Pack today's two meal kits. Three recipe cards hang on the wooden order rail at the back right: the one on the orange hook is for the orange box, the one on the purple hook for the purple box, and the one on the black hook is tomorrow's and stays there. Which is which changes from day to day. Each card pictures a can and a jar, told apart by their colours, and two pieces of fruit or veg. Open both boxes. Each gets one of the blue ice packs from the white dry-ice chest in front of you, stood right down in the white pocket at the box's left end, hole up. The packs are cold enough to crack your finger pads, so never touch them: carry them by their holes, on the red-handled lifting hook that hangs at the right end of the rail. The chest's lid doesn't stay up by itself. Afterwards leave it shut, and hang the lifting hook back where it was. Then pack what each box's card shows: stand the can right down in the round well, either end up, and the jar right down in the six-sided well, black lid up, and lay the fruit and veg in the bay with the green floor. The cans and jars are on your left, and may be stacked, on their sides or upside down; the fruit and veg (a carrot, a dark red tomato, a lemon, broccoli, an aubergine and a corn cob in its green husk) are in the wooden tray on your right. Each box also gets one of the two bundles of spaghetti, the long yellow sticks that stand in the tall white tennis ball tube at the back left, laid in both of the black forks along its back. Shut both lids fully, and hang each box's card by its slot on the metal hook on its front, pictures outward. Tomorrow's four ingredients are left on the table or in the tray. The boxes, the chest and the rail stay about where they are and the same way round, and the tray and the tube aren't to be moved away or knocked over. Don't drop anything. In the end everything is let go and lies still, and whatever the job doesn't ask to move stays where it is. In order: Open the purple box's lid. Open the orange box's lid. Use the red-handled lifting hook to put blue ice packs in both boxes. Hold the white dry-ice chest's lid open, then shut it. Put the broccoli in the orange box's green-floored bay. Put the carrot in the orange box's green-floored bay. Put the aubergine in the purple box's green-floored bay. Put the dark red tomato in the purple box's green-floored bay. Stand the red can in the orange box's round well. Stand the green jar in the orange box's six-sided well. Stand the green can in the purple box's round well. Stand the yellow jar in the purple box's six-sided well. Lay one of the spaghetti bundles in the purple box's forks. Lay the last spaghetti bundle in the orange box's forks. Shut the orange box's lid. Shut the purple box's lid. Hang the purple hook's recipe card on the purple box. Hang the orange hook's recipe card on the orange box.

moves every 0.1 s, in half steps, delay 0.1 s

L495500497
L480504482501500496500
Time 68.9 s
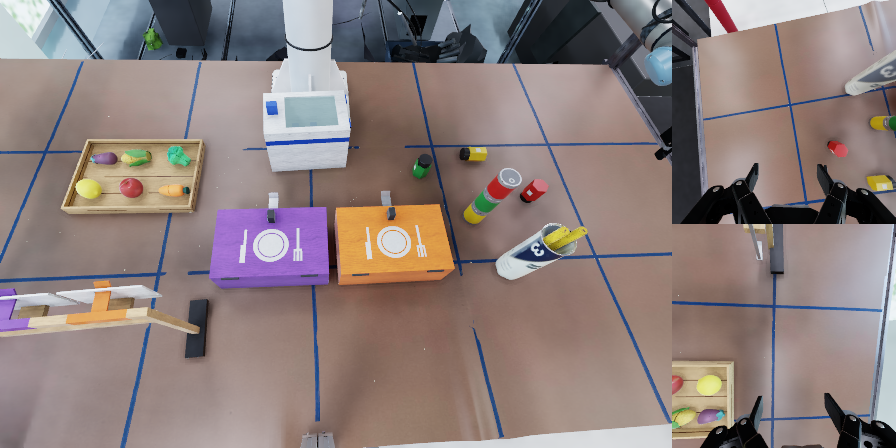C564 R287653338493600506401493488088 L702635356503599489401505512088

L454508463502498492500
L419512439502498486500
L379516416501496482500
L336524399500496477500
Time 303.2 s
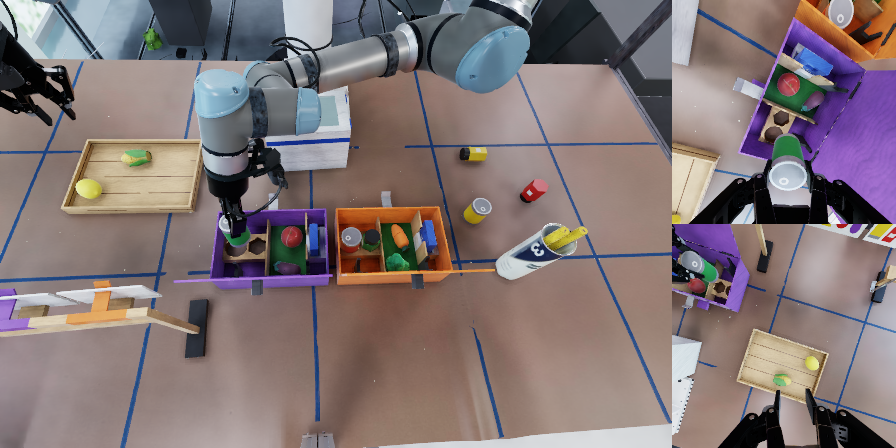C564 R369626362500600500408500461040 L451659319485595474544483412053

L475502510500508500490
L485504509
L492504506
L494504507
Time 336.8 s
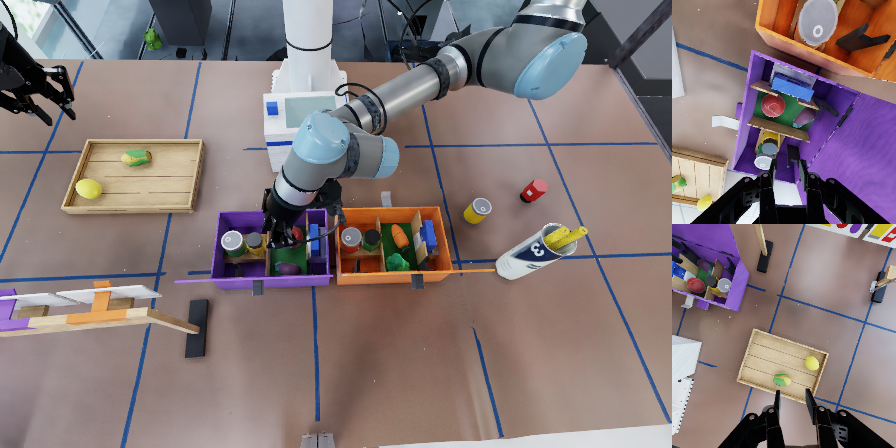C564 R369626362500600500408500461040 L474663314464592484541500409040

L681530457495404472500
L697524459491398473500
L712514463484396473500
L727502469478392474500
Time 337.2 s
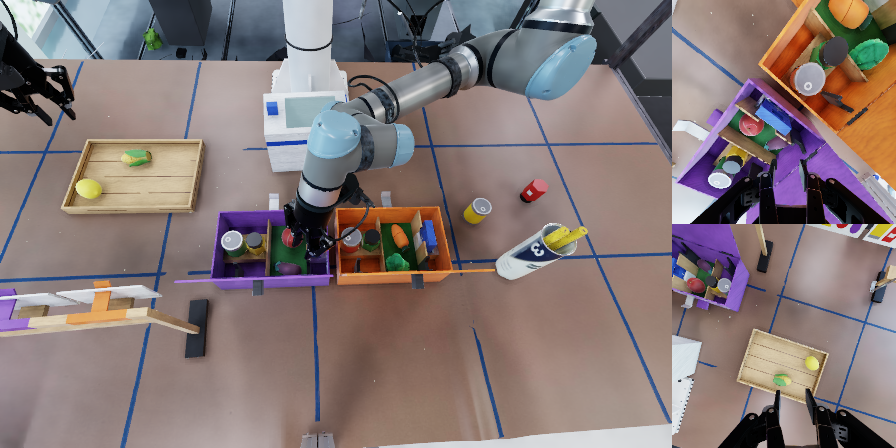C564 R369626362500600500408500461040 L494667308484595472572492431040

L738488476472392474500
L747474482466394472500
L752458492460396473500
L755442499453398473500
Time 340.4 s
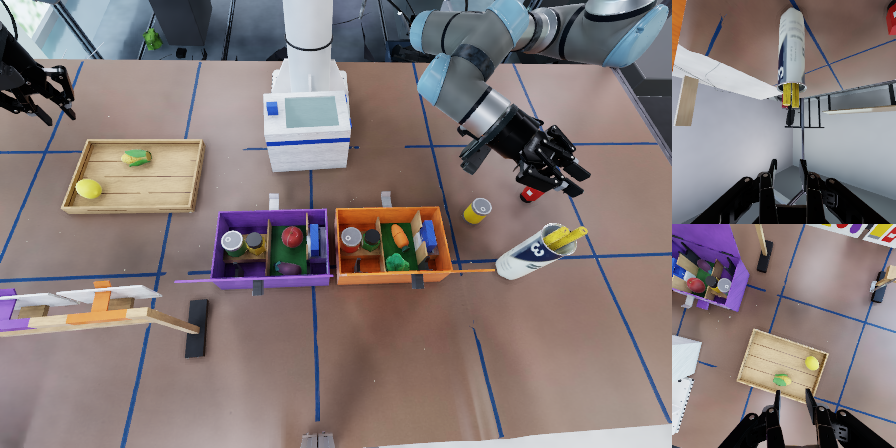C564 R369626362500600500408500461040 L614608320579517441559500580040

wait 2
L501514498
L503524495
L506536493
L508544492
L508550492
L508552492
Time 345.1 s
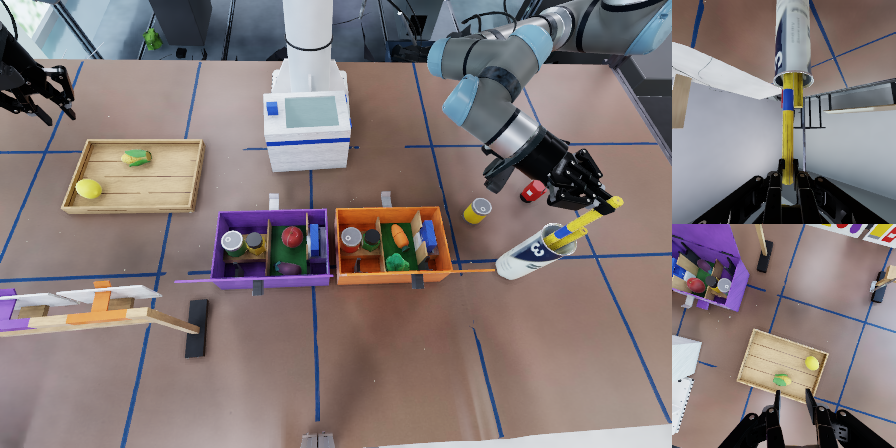C564 R369626362500600500408500461040 L626608311579517442559499580017

L497348510
L496368515
L494380538
L493386556
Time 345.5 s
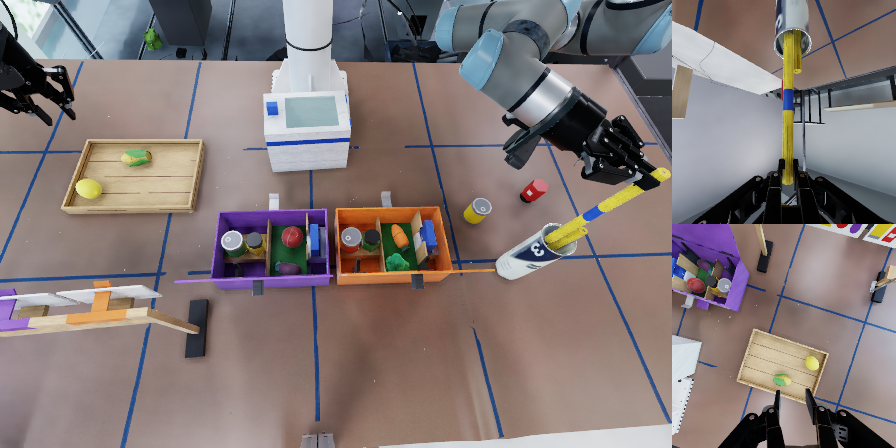C564 R369626362500600500408500461040 L626589312579517442559499580017

L494388571
L493388581
L494388585
L493388587
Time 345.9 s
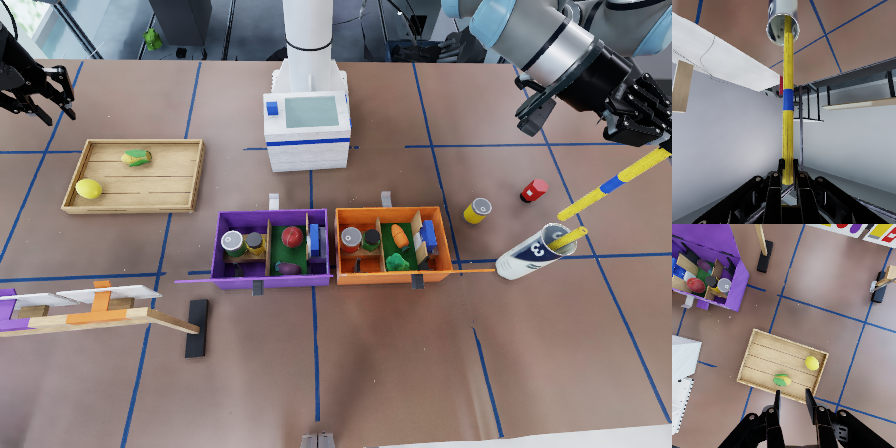C564 R369626362500600500408500461040 L625576319579517442559499580017

L495414567
L496442547
L497468528
L496484514
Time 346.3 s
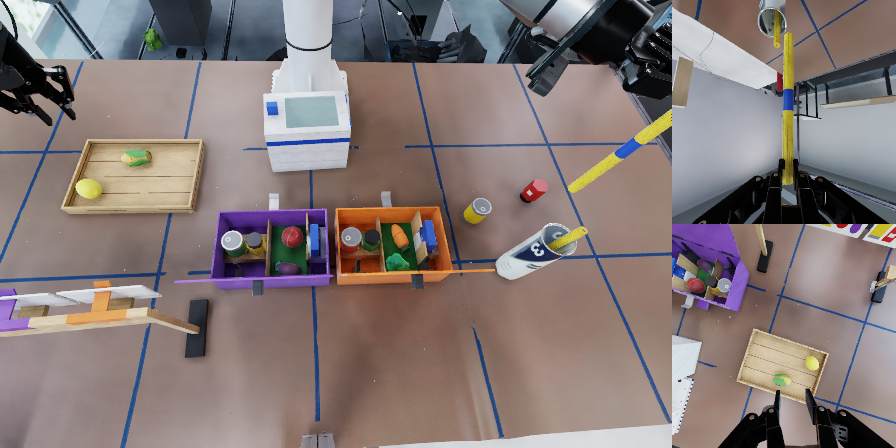C564 R369626362500600500408500461040 L625565328579517442559499580017

L497494505
hold
L497506497
L499508496
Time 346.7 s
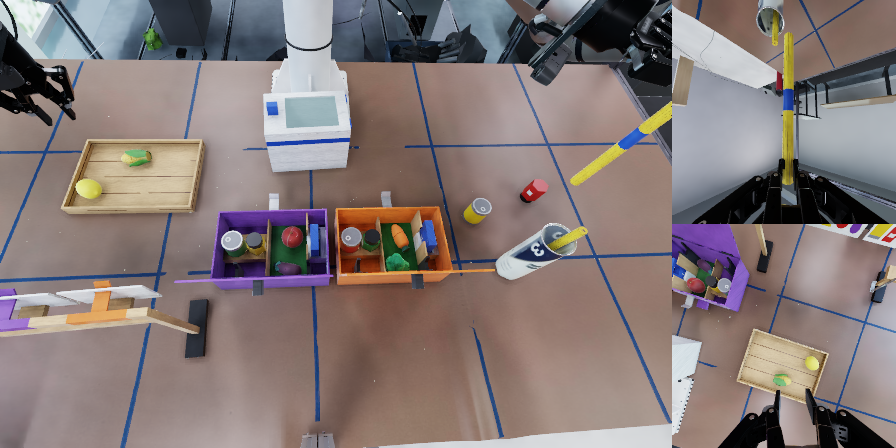C564 R369626362500600500408500461040 L625562329579517442559499580017

L499508496
L494514490499500502490
L475532479497502510490
L442560462494504523490
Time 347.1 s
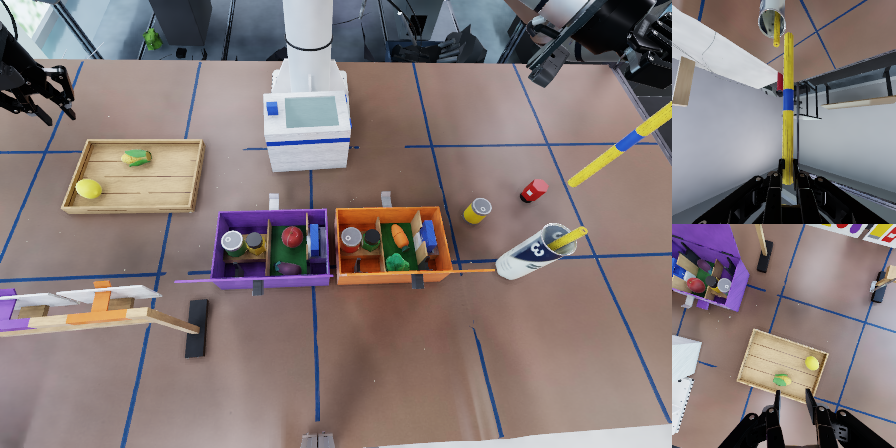C564 R369626362500600500408500461040 L624564329579518441560500580017

L402594441489506541490
L355630422487508557490
L309662408485508573490
L339634427488506561490
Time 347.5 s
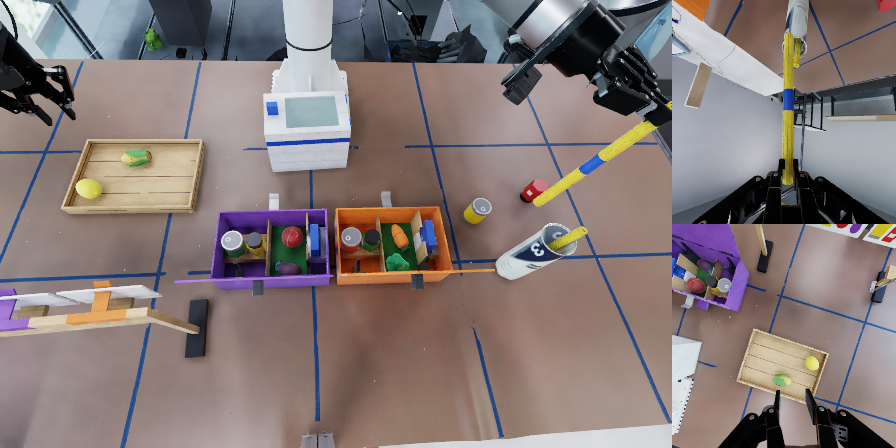C564 R369626362500600500408500461040 L614574322574527439561511579017

L307652424488506569490
L273670426490506578490
L314636443491504564490
L275656443495504575490
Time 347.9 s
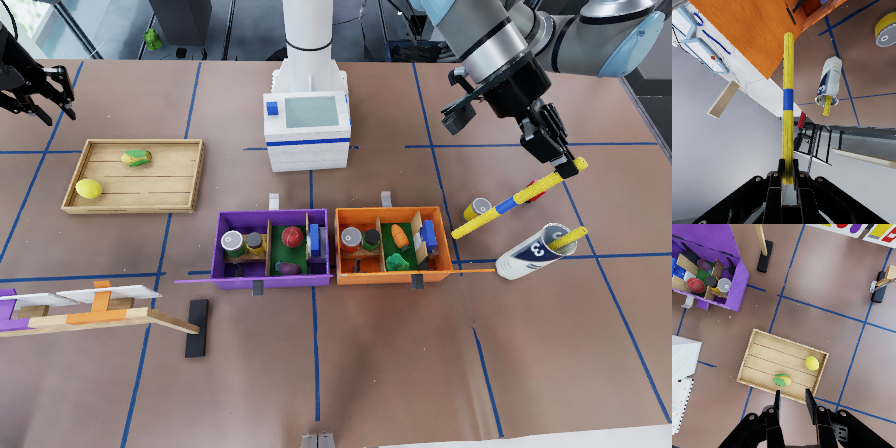C564 R369626362500600500408500461040 L591593313562544435556533576017

L332614462496502555490
L290634463499502568490
L251650471502500577490
L293622478503500565490
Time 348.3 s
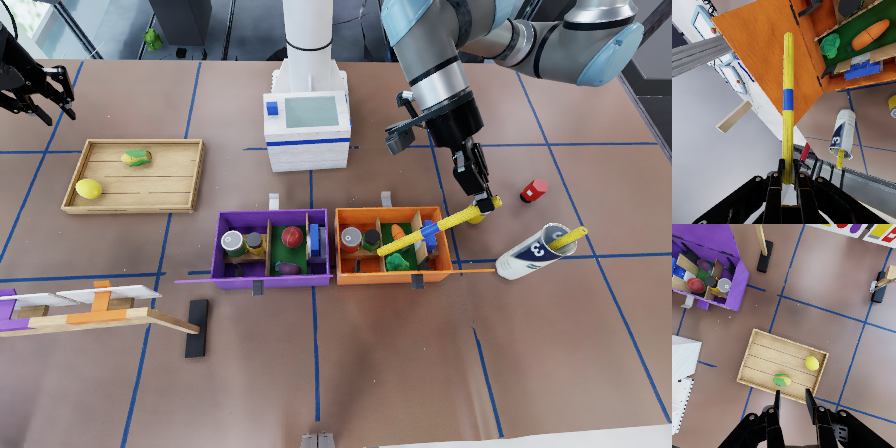C564 R369626362500600500408500461040 L567610307547557433546549574017

L261634489506500572490
L245634501511498575490
L296604504509498560490
L283602515512498563490
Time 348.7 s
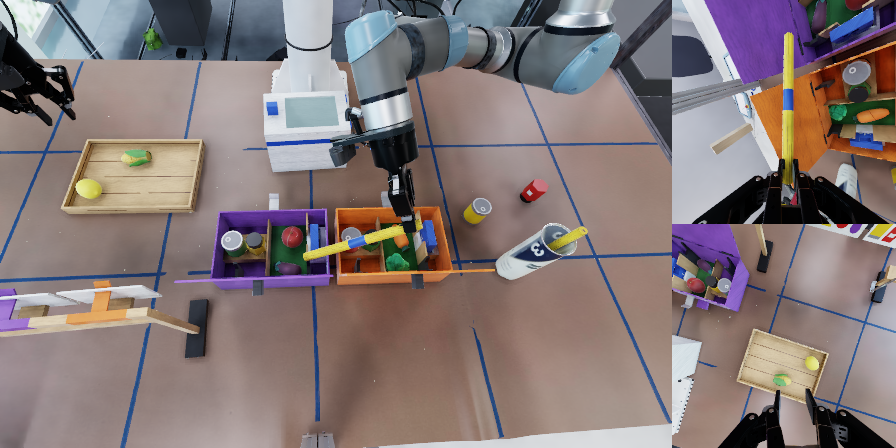C564 R369626362500600500408500461040 L539627305528570435529558576017

L287594524515498560490
L290588529516498558490
L311576533515498552490
L354556528512500540490
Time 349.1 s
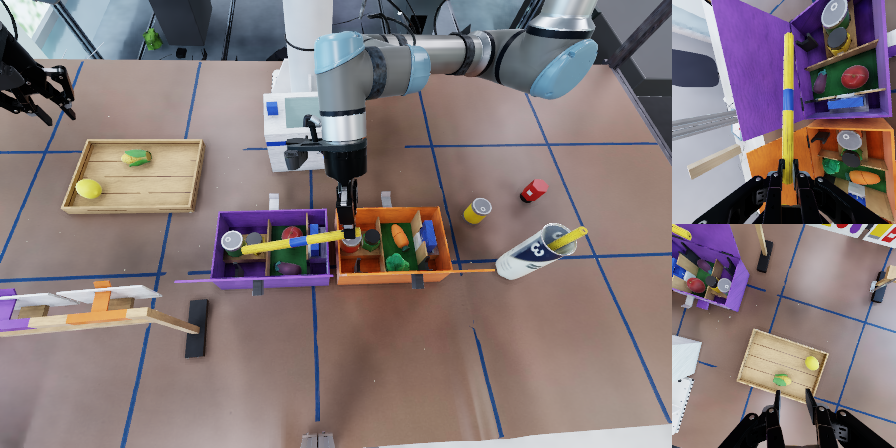C564 R369626362500600500408500461040 L514639307509579439513560579017

L404534520507500527490
L443518512504500516490
L471508507502500509490
L485502502
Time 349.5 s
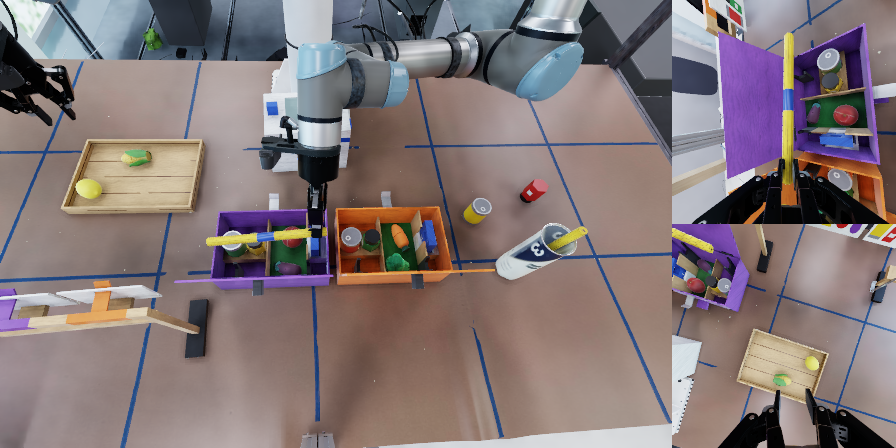C564 R369626362500600500408500461040 L500645310499582442505558582017

L494498500
L496498499
L498496499
hold
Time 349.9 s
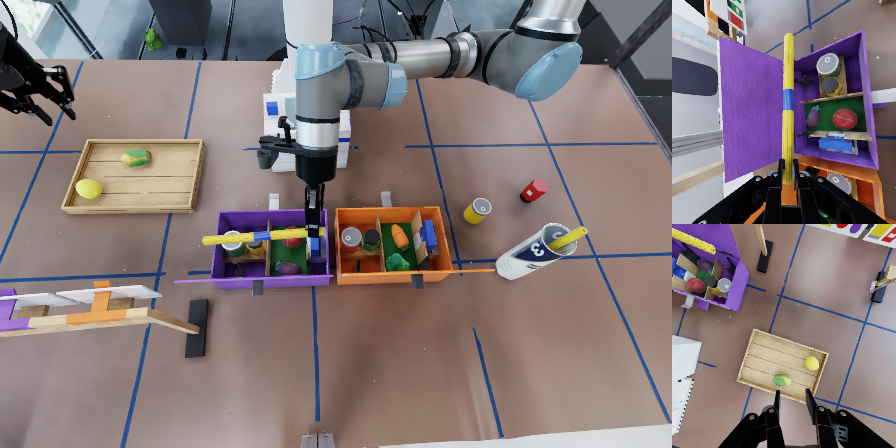C564 R369626362500600500408500461040 L498645310497582443505558582017

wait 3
L503510497
L502522494
L503534490
L503544488501500502490
L505550489
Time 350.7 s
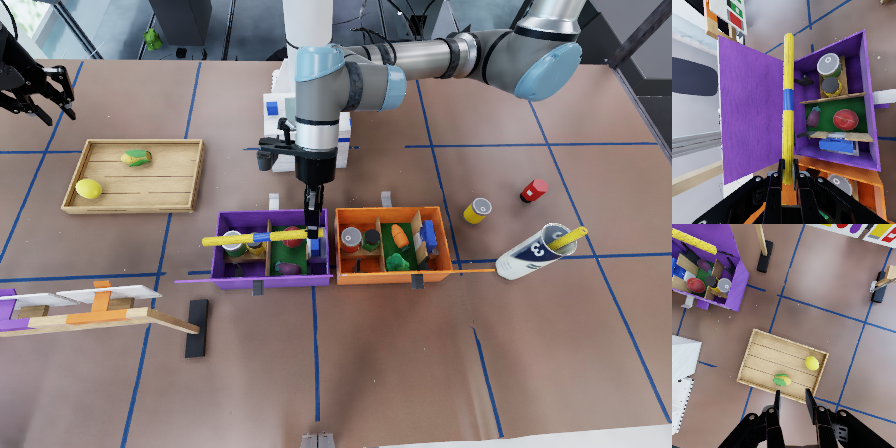C564 R369626362500600500408500461040 L498646310497582442504558582017

L504554491
L506556491
L506554491
L506554491499500502490
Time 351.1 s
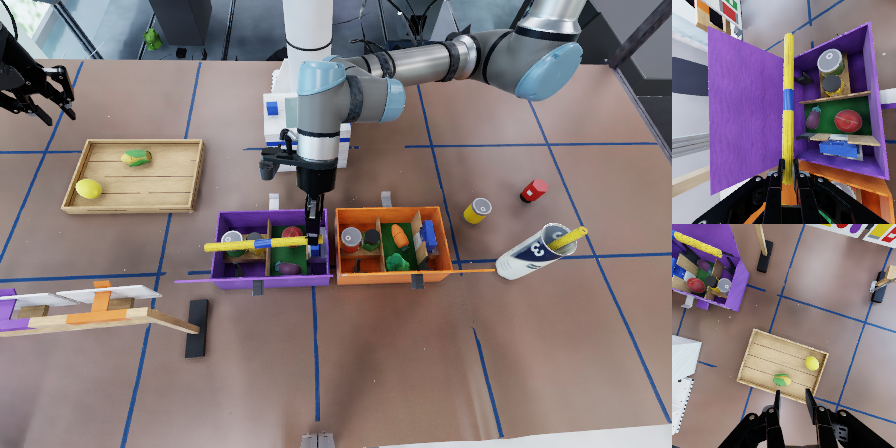C564 R369626362500600500408500461040 L498652308496582443504557582017

L506554491
L507554489
L507556489499498502490
L507556489
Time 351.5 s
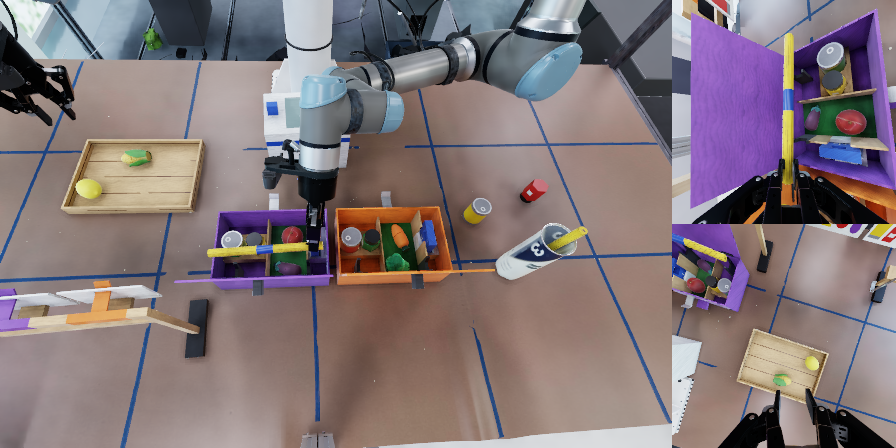C564 R369626362500600500408500461040 L498657307495582443503558582017

L507556489
L507556489501500502490
L504554491
L504552491
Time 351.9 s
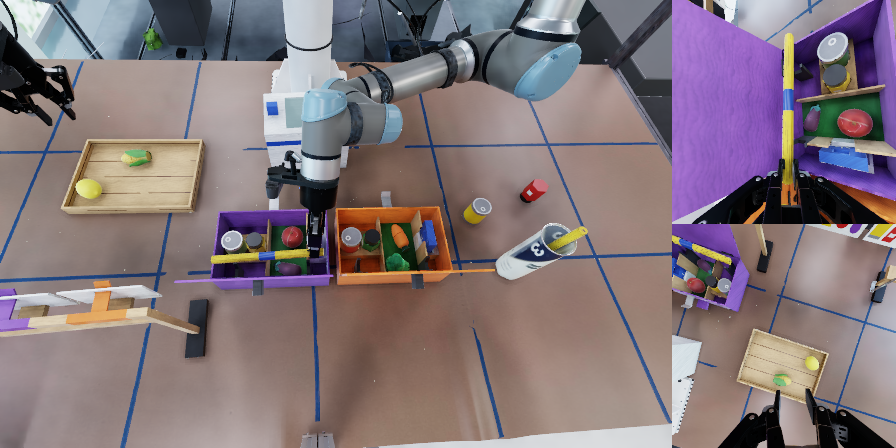C564 R369626362500600500408500461040 L499663305495582442502558582017

L504554491
L505554489
L503546490
L501544490
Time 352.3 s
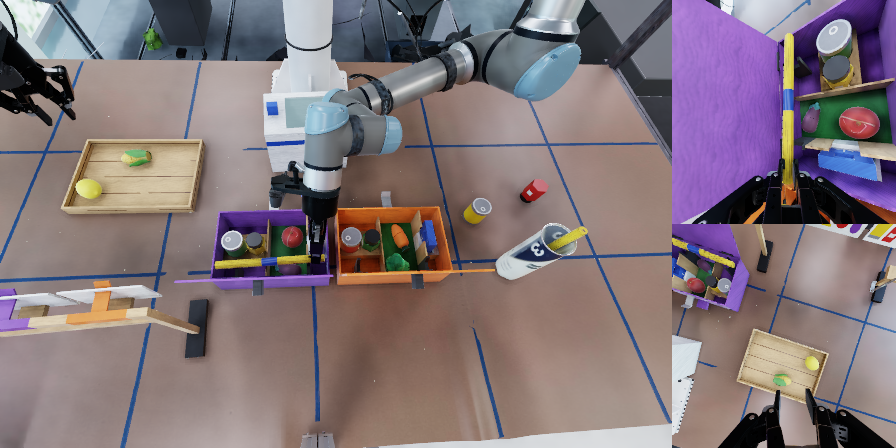C564 R369626362500600500408500461040 L500669304495582443502557582017

L501544490
L501538490
L500530494
L499520496
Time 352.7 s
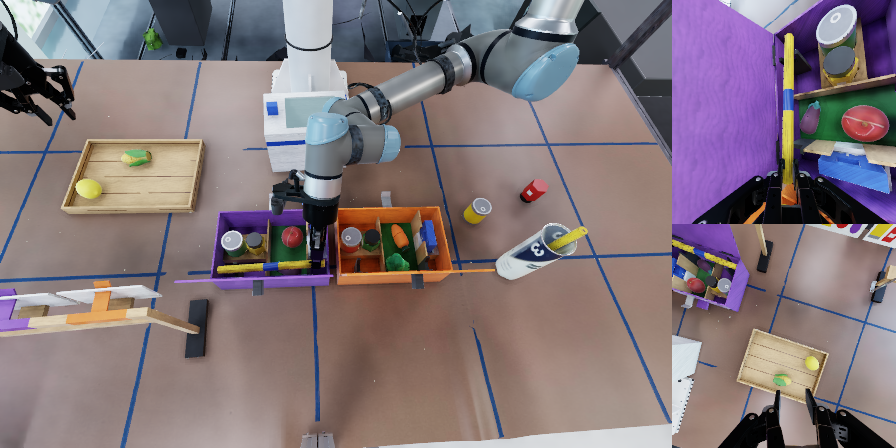C564 R369626362500600500408500461040 L500674303494582443502557582017

L501512498499500502514
L500506500499498502507
L500504500499498502507
L501502502500500500507
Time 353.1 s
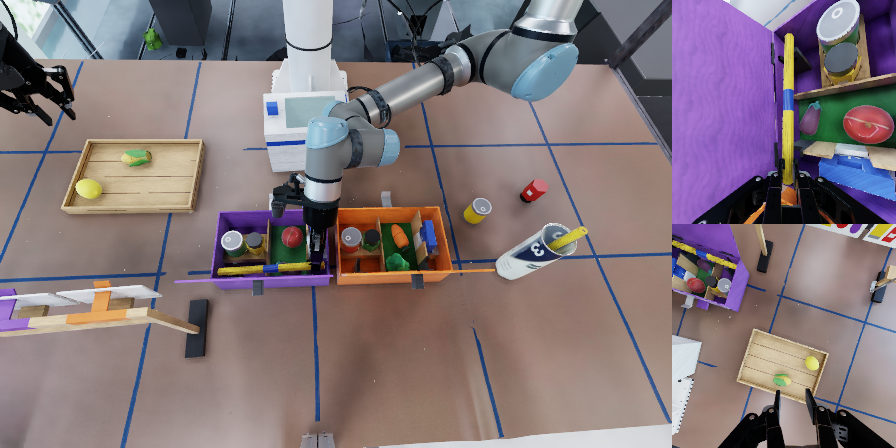C564 R369626362500600500408500461040 L500675302494582443502557582017

L502484509500500500507
L502466515
L502428523
L503396530
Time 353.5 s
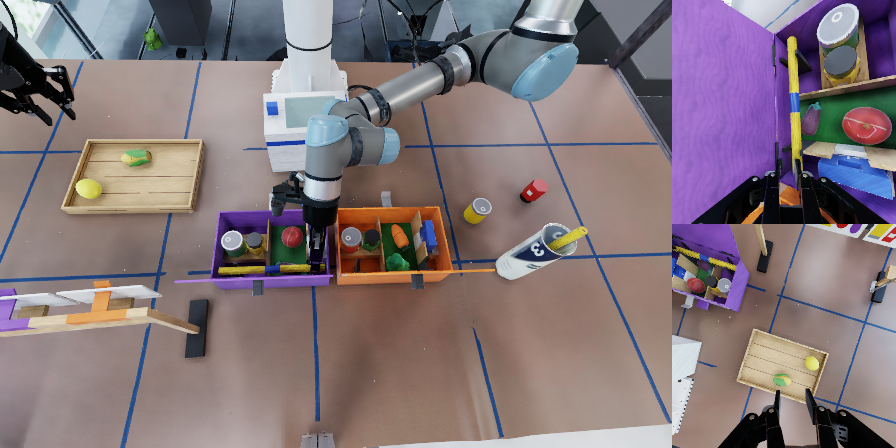C564 R369626362500600500408500461040 L499674303494582443501558582024

L511388528
L519388524
L529406514501500498516
L535422509501500498516
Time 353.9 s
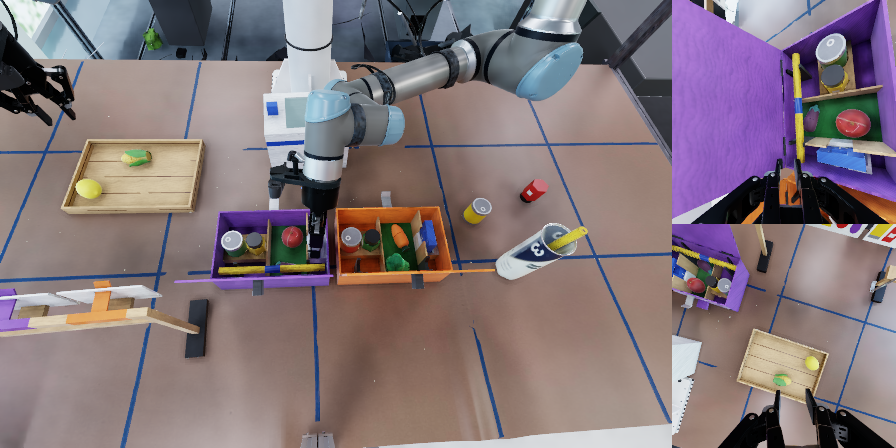C564 R369626362500600500408500461040 L499662306494582443502557582024

L530448504501500498516
L522466502500500500516
L516480500500500500509
L511488499
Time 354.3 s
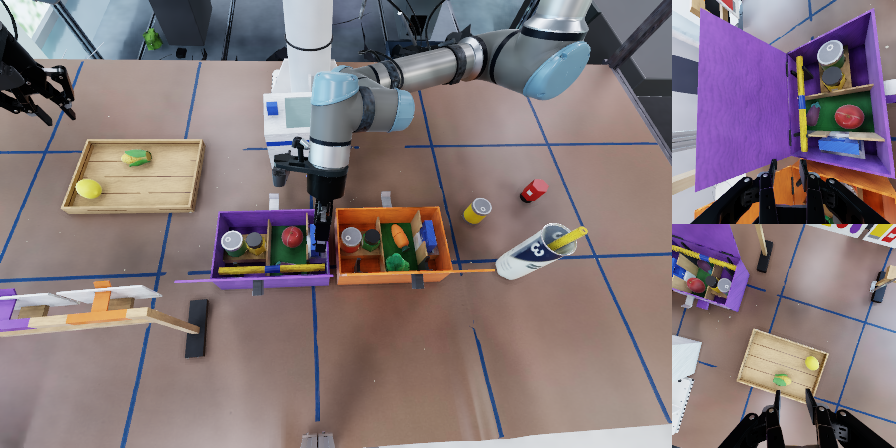C564 R369626362500600500408500461040 L502655308494582443502557582040

L509494498
L507496496
L507496498
L505498497
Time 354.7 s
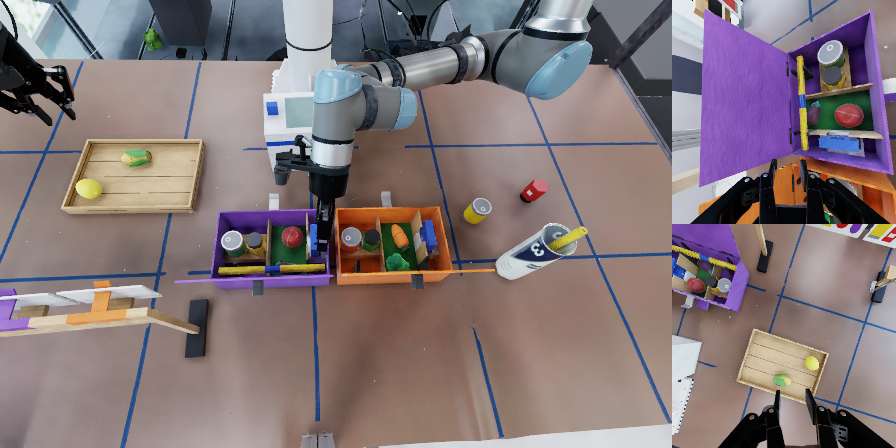C564 R369626362500600500408500461040 L503654308494582443502557582040

hold
hold
hold
hold
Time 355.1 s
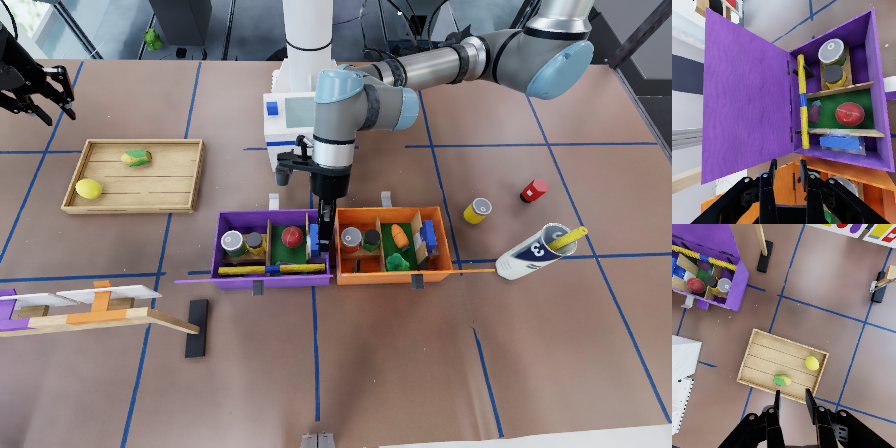C564 R369626362500600500408500461040 L504654307494582443502557582040

hold
L521504497498500493500
L583514491492500477500
L678524483486502453500
L786522482479506422500
L754516486481504431500
L824498495481508408500
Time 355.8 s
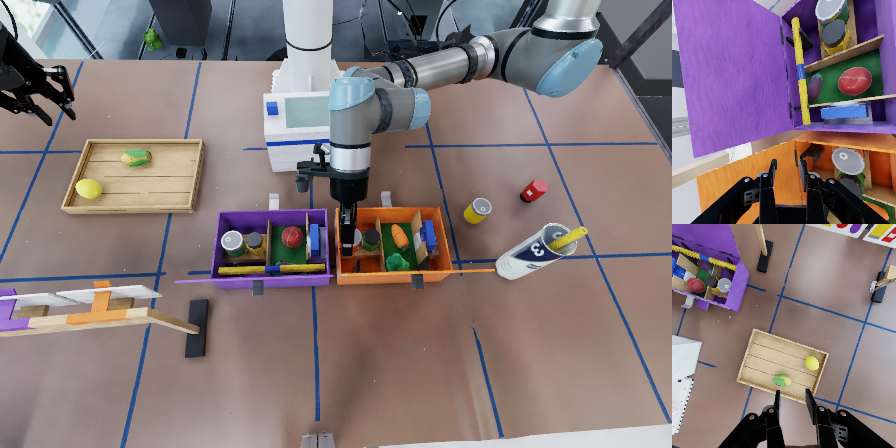C564 R369626362500600500408500461040 L522656306507579439512560579040

L746492499485506430500
L811466512486510405500
L739466511490508427500
L801434528493510401500
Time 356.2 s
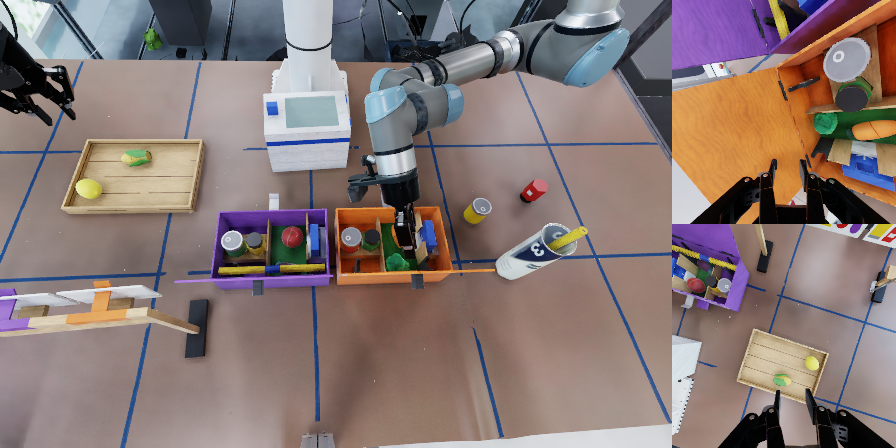C564 R369626362500600500408500461040 L556656305530568433535557574040

L729444525495506424500
L776410542497508402500
L708426534500506423500
L738394548502508405500
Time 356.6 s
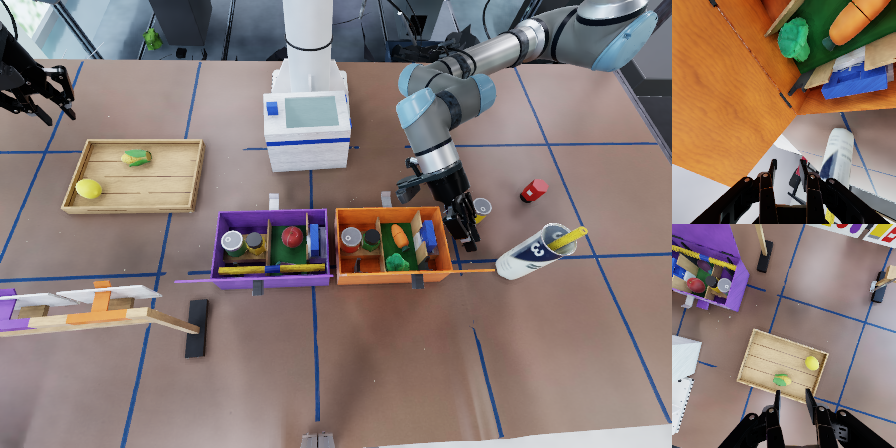C564 R369626362500600500408500461040 L588649308550551430556543571040

L737374558506508398500
L688394550507506419500
L669392549508506422500
L624412539508504440500
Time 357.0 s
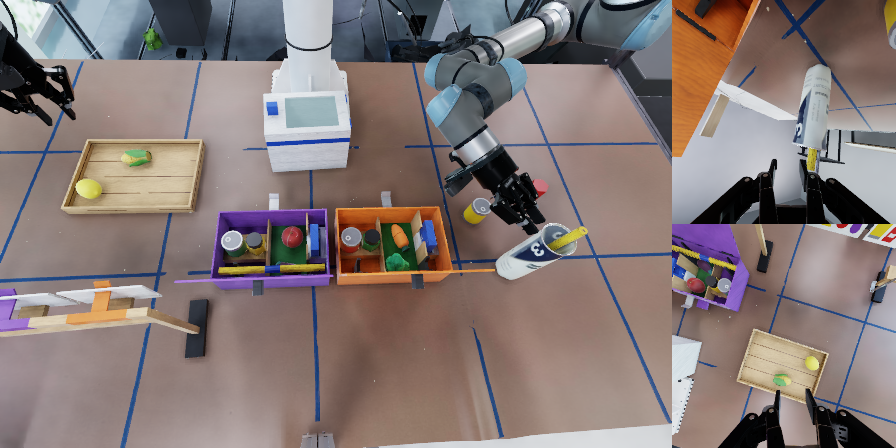C564 R369626362500600500408500461040 L615636314563530429570517570040

L584438528505504458500
L551460518503502474500
L527478509502502486500
L511488505500500494500
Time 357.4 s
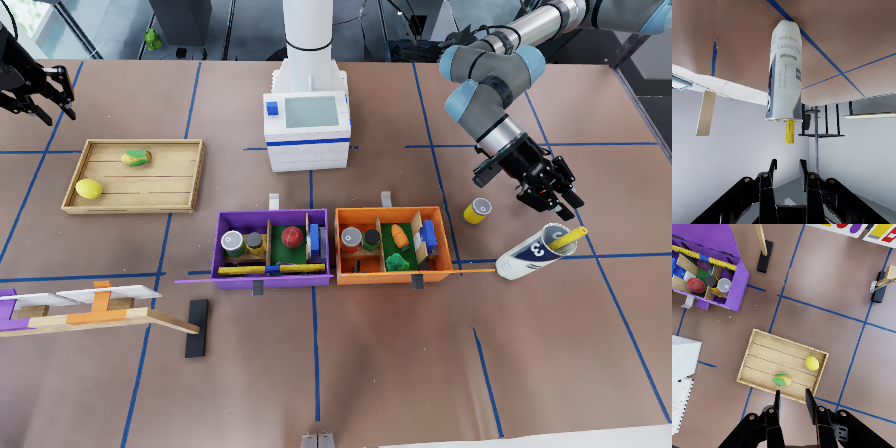C564 R369626362500600500408500461040 L627628318567519429573501569040

L506494502
L502496501
hold
hold
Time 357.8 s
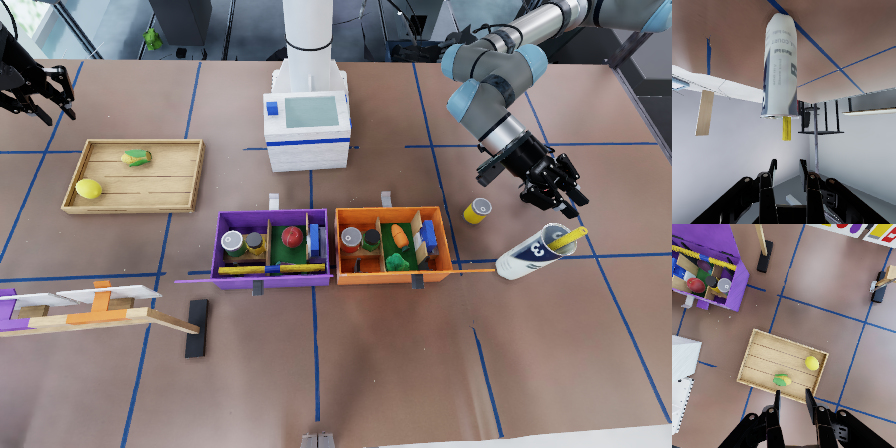C564 R369626362500600500408500461040 L628627318568518429573499569040

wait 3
L503510495
L509520490
L512530485
L517536482
L518540480
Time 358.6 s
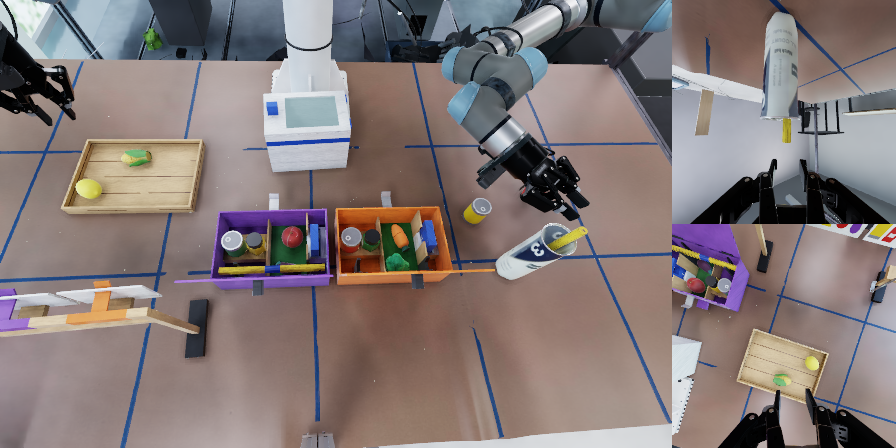C564 R369626362500600500408500461040 L629628317568517428573500569040

L518538480
L518538480
L518538480
L518540480
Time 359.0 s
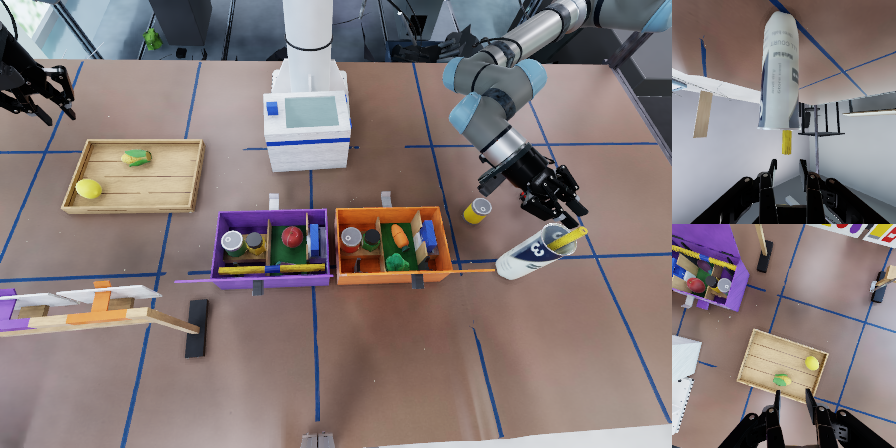C564 R369626362500600500408500461040 L631633315568517428573500569040

L518542478
L520542478
L518538480
L515532483
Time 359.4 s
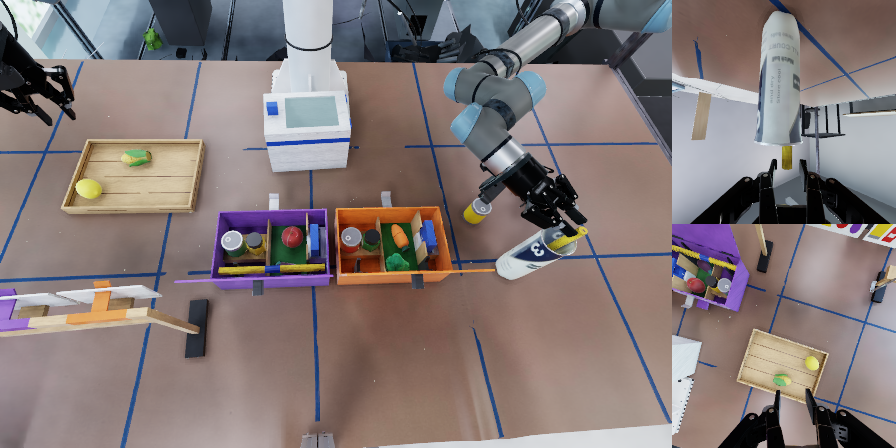C564 R369626362500600500408500461040 L633637313568517428573500569040

L512528487
L508520492500500500460
L505512495500500500460
L503506497500500500460
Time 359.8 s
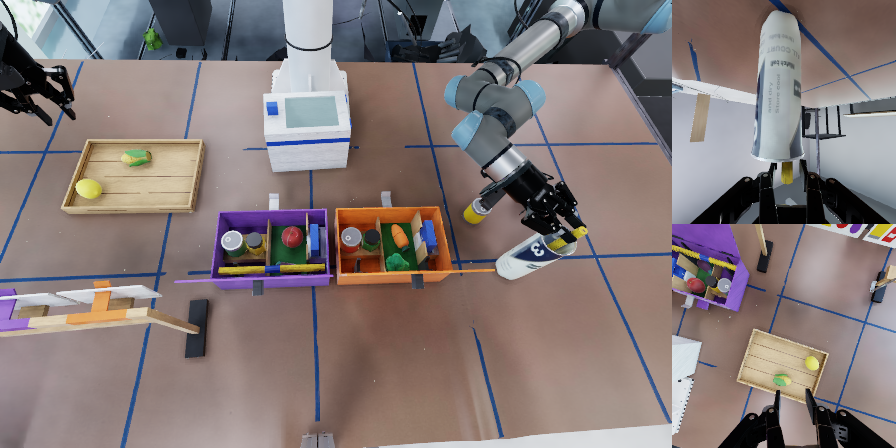C564 R369626362500600500408500461040 L635641311568517428573500569040

hold
L501500498500500500468
L501500498500500500482
L500500500502500501483
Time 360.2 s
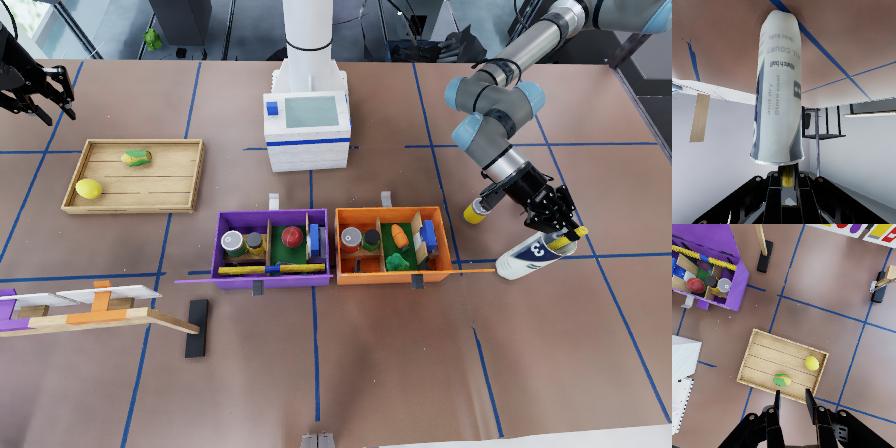C564 R369626362500600500408500461040 L635641311568517428573500569017

L500498500502500501483
L500458500502500501483
L498416499
L498378499
L501354502
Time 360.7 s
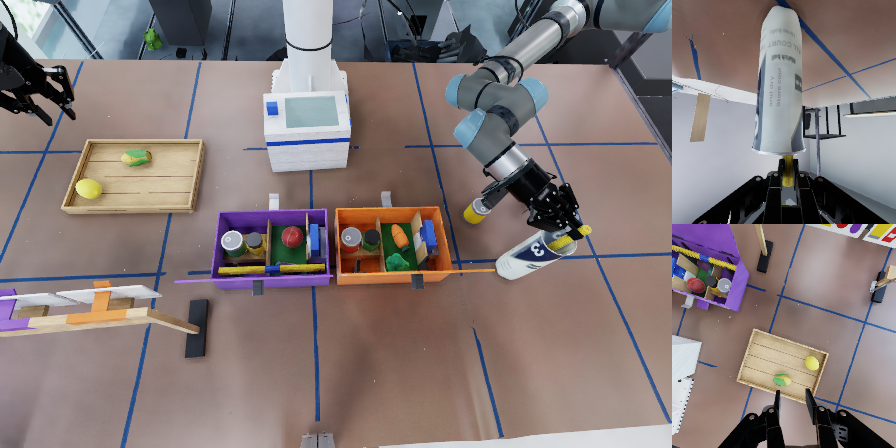C564 R369626362500600500408500461040 L635637310568518429573500569017

L501340502
L503334503
L503330503
L503330503
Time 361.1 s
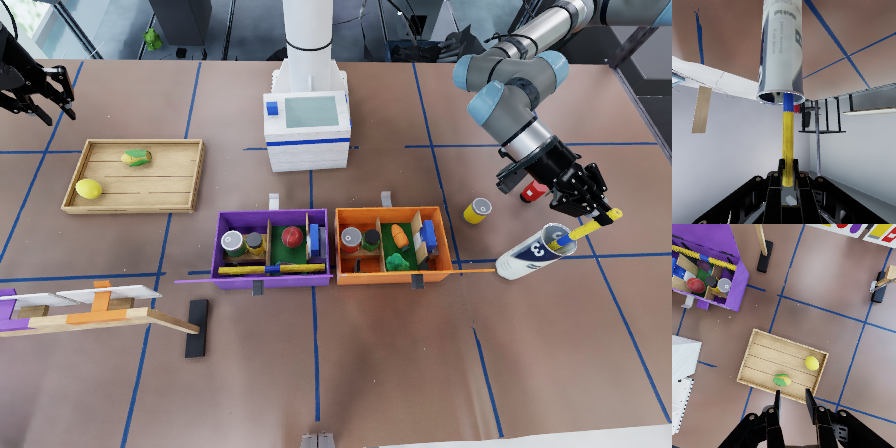C564 R369626362500600500408500461040 L635618310568518429573500569017

L503330503
L501330502
L499348510
L497368518
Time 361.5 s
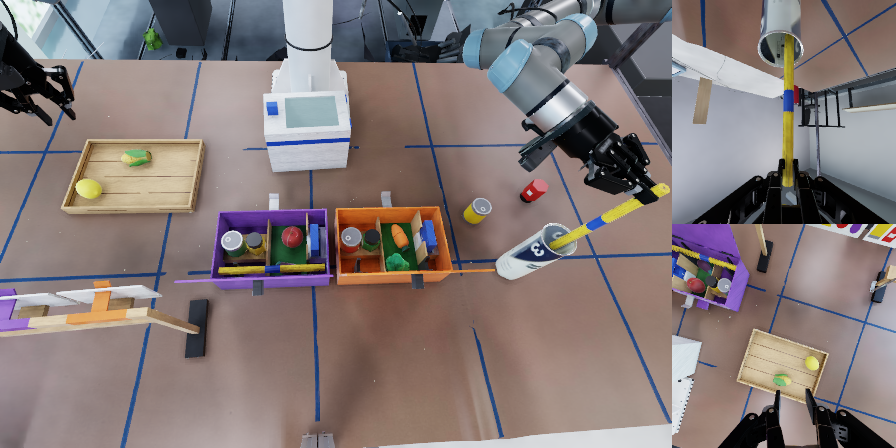C564 R369626362500600500408500461040 L635598310568518429573499569017

L497386534
L496400547
L497408557
L498412564
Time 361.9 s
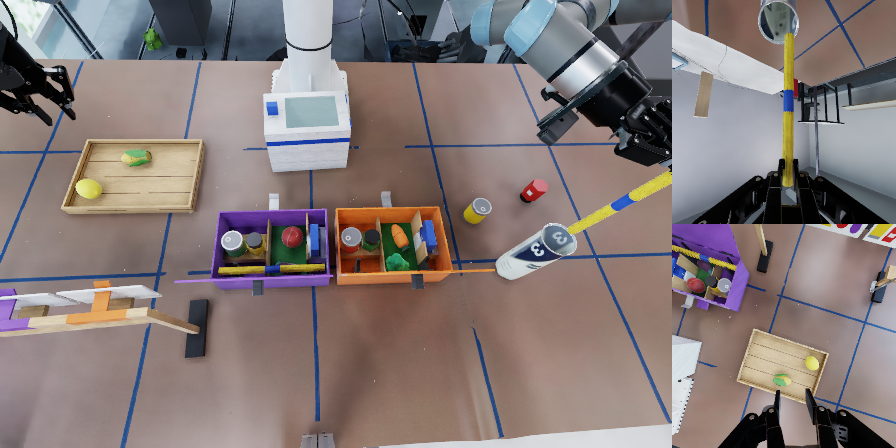C564 R369626362500600500408500461040 L635584314568518429573500569017

L499436549
L501456535
L501476521
L501488513
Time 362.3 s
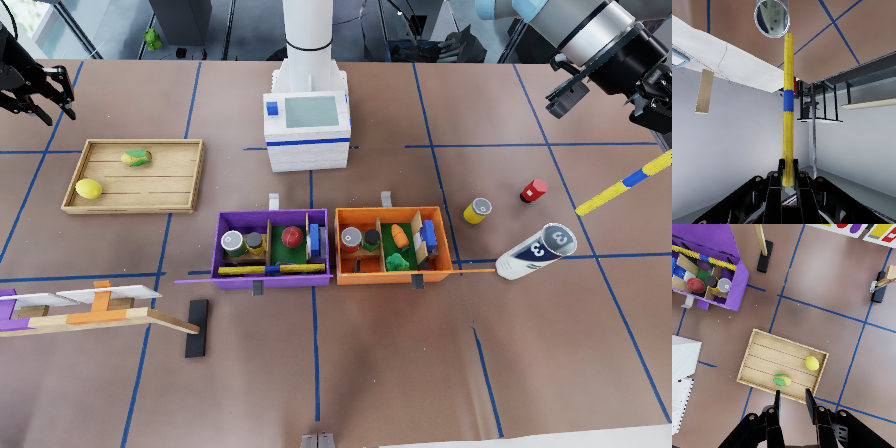C564 R369626362500600500408500461040 L634575320568518429573500569017

L500494506
L501498504
hold
hold
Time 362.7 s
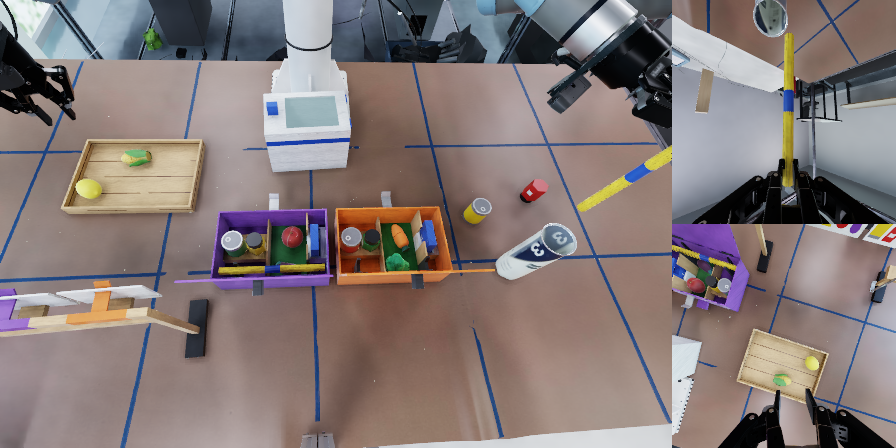C564 R369626362500600500408500461040 L634574321568518429573499569017

L497510497497500503490
L483532485496502514490
L460568471492506531490
L433612455489508551490
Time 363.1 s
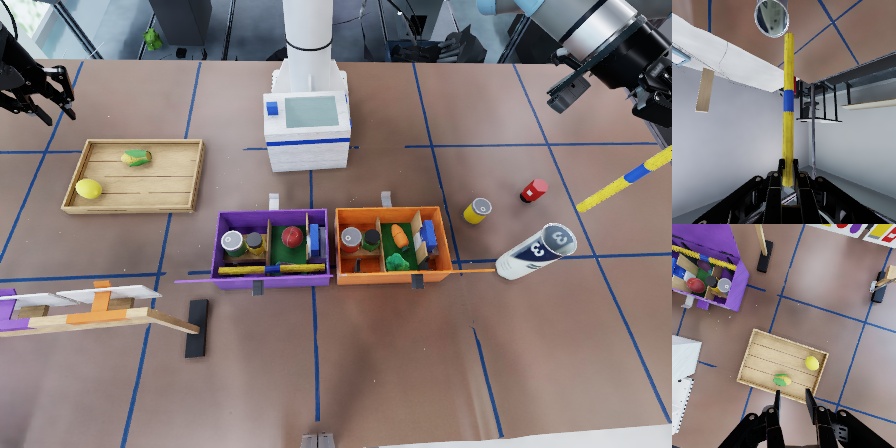C564 R369626362500600500408500461040 L634575320567519428573502569017

L404654441485510573490
L377692434484510591490
L352722434486508606490
L377678449490506584490
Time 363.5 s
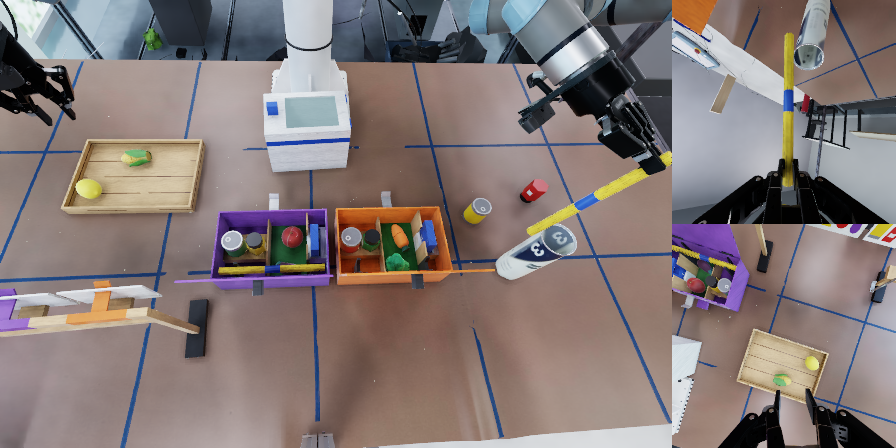C564 R369626362500600500408500461040 L624591314558531425571525565017

L363690455494504592490
L348698466497502598490
L329714475502502608490
L360672484504500588490
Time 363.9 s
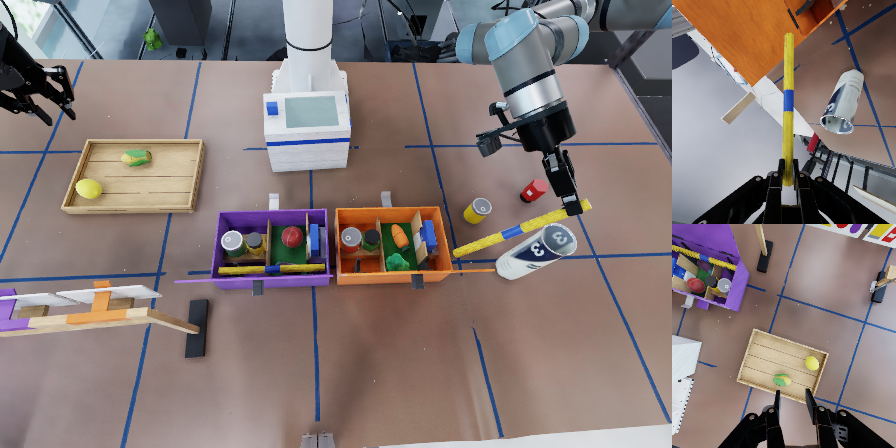C564 R369626362500600500408500461040 L608615308540548422557553563017

L353672494508500589490
L353664507512498588490
L351662516516498589490
L357650524517498583490
